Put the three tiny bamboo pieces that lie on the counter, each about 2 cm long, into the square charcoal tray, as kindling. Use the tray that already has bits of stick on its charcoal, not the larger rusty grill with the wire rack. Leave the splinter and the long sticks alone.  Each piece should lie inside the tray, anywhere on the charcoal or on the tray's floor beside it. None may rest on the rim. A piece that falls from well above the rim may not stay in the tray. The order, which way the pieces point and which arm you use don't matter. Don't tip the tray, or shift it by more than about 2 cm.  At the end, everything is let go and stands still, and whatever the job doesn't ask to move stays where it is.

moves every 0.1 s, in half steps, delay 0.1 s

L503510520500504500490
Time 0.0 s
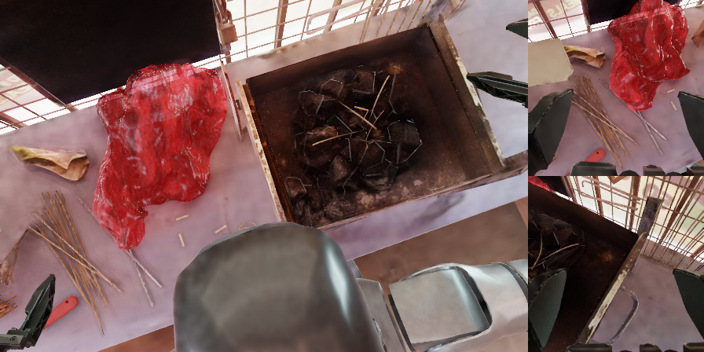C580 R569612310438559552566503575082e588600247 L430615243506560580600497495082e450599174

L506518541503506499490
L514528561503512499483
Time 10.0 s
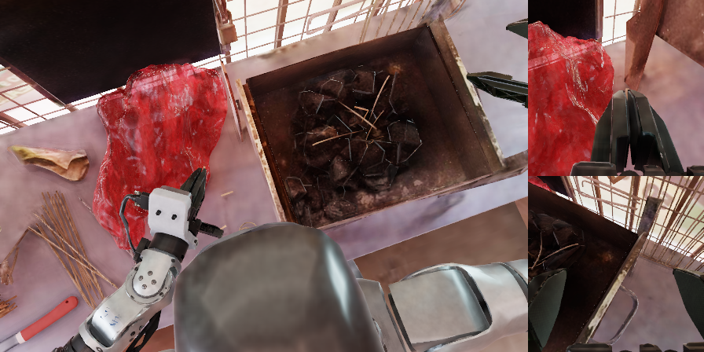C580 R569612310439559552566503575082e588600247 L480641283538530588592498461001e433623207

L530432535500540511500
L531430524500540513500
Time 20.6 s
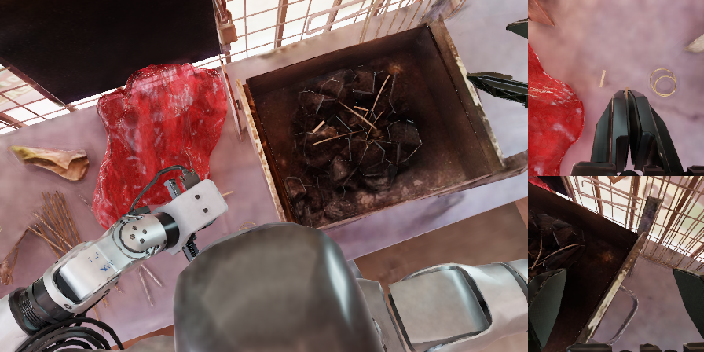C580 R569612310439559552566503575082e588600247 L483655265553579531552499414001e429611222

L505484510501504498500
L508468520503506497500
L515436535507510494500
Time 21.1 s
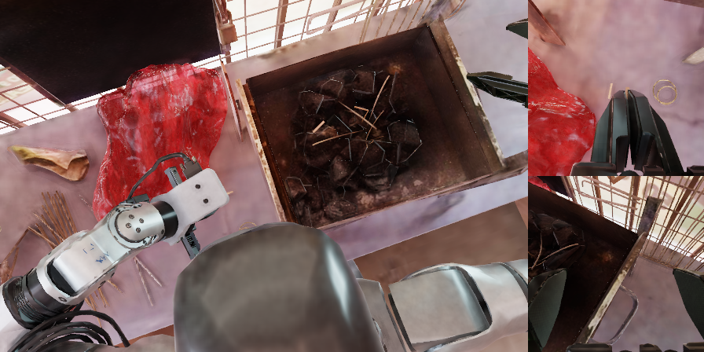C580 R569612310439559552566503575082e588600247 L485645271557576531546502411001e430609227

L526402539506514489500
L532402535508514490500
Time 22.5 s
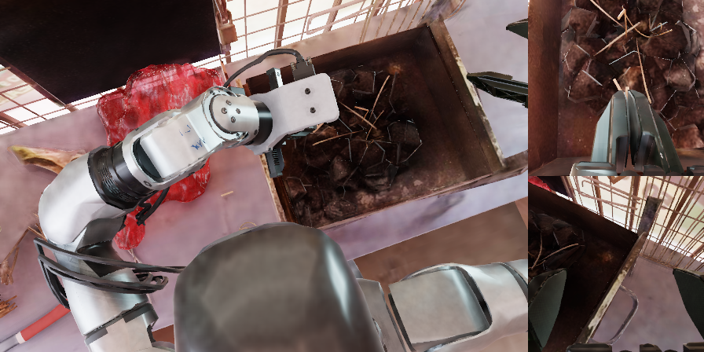C580 R569612310439559552566503575082e588600247 L519628292565573521523507403001e456601261

L529522526505500504500
L515510518505498504514
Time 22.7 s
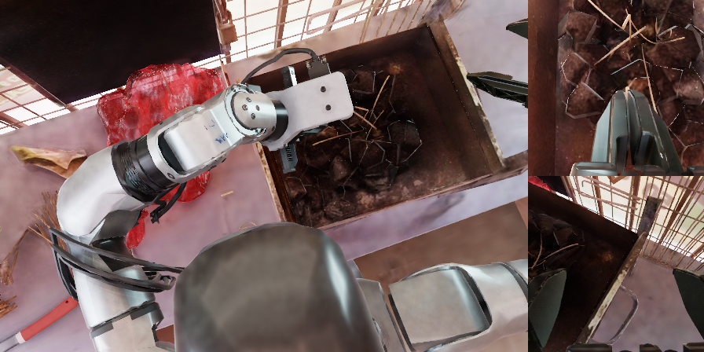C580 R569612310439559552566503575082e588600247 L521631294564573522524508403003e458601262

L508500512506500502513
L504494506504500501508
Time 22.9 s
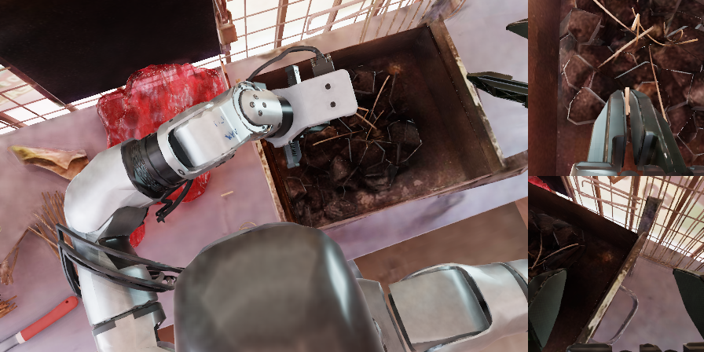C580 R569612310439559552566503575082e588600247 L522631294564574522524508403013e459601262

L502492505
L505492504
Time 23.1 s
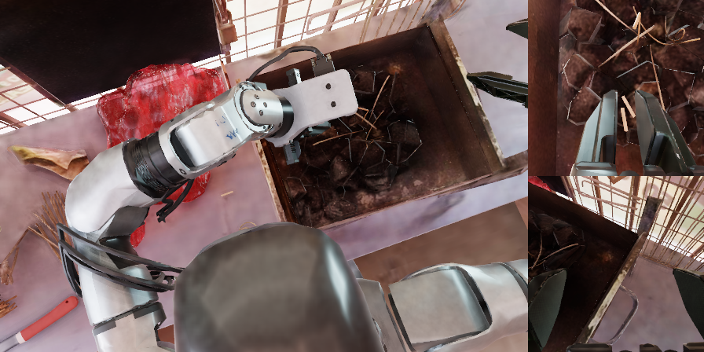C580 R569612310439559552566503575082e588600247 L522631295564574522524508403013e459601262

L506492502
L489478496504504501500
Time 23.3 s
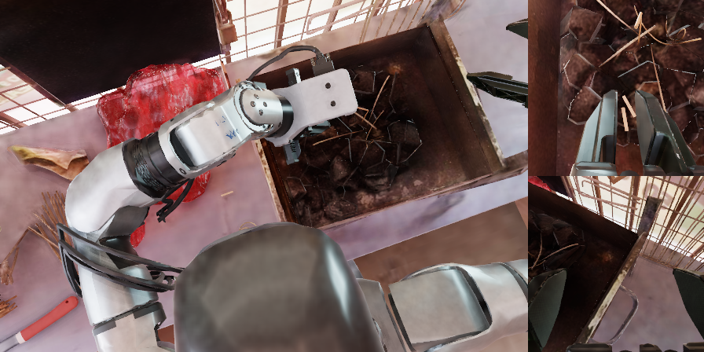C580 R569612310439559552566503575082e588600247 L522631295564574522524508403013e459601262

L474464488503506503500
L448442474502506505500
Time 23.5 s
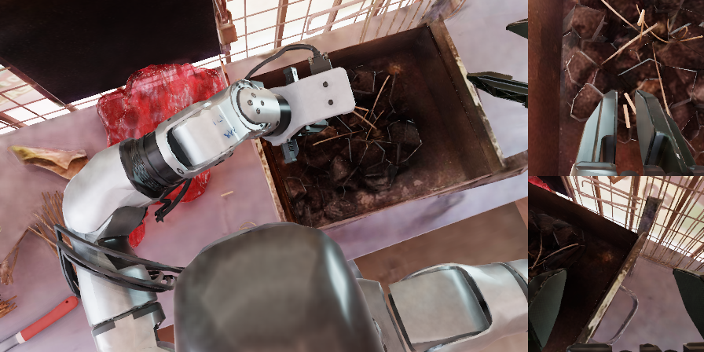C580 R569612310439559552566503575082e588600247 L517628294562575522524509403013e456599260

L431430462502506507500
L428442458499506508511
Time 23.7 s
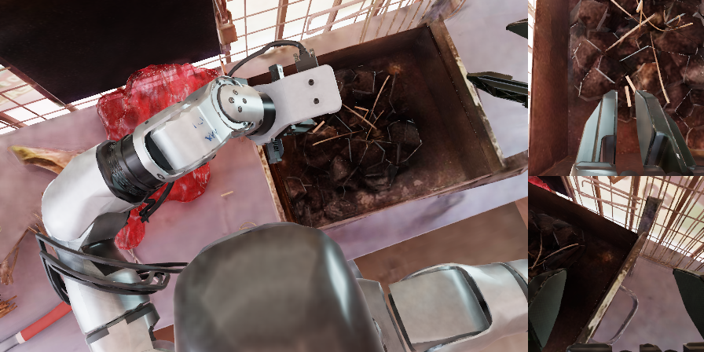C580 R569612310439559552566503575082e588600247 L511624292561576523524509403013e452596258

L432460460498504510511
L440472465497502508507
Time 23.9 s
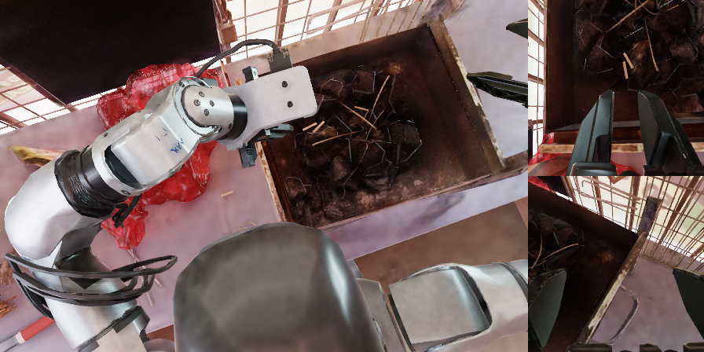C580 R569612310439559552566503575082e588600247 L503620288559578521523508403023e447592254

L440494467497500509500
L439514469496498511500
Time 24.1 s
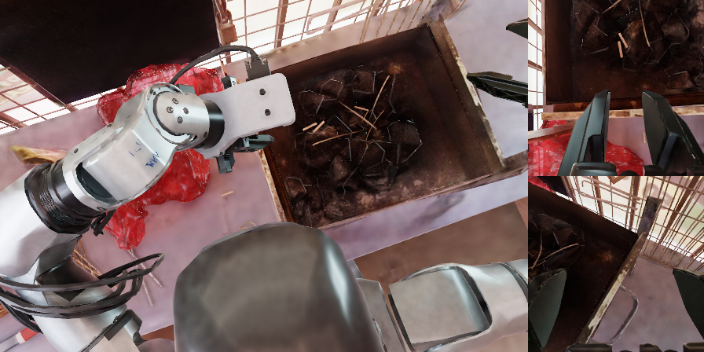C580 R569612310439559552566503575082e588600247 L499619286557580520523508403024e444591251

L445526471495498513500
L455546479495498513500
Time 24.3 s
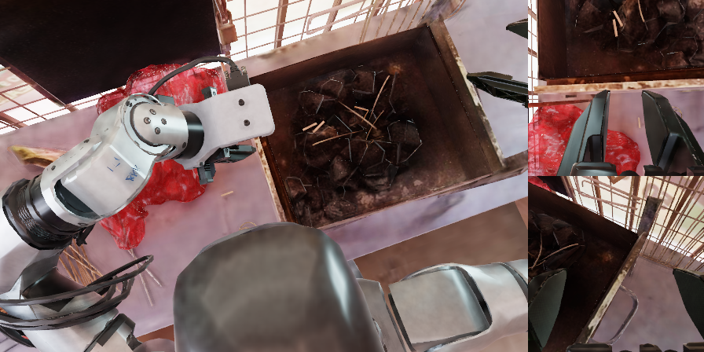C580 R569612310439559552566503575082e588600247 L493622283554582519525506403024e440591248

L465560485495500513500
L473566488495500513500
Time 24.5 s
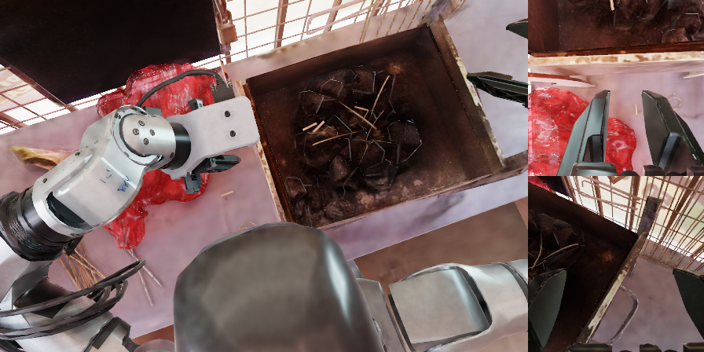C580 R569612310439559552566503575082e588600247 L489628280551585516525503403024e438593245

L476566491495500513500
L477570492495498513500
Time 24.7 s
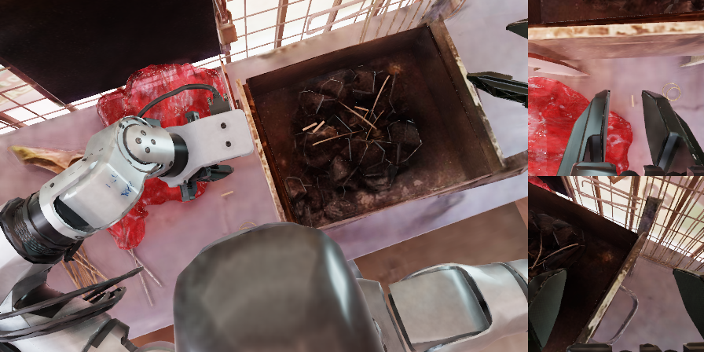C580 R569612310439559552566503575082e588600247 L487635278547587513525501403024e437597244

L481570493498498512500
L482572491498498512500
